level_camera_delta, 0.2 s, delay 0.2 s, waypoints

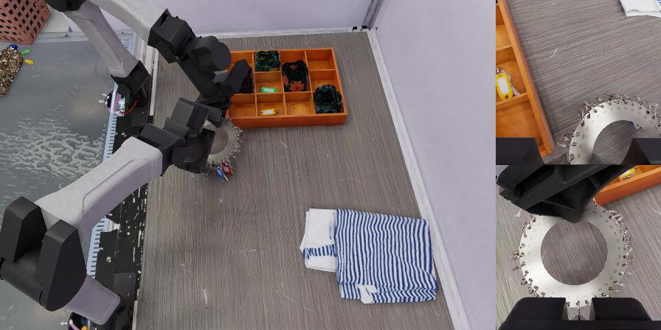R -120 740 370, 18 87 47, 94 -2 -33, 1. L -80 742 511, 48 83 -30, -34 -14 -93, 27. Camera 832, 0 89 45, 100 0 0

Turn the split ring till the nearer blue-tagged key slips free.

R508482512541500486499 L497506502502501502473
